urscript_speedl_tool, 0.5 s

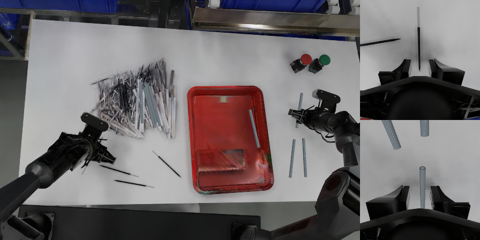R 543 839 215, 8 94 34, -96 -2 27, 33. L -144 837 101, 8 98 19, -90 -1 43, 33. Camera 863, 13 97 22, 99 -14 0

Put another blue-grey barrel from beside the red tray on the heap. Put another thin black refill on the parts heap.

speedl(in_tool([0.017, 0.001, 0.026, -0.01, 0.01, 0.01]), a=5) # right
rq_move(182) # right
speedl(in_tool([0.019, 0.002, 0.027, 0.01, 0.00, -0.01]), a=5) # left
rq_move(187) # left
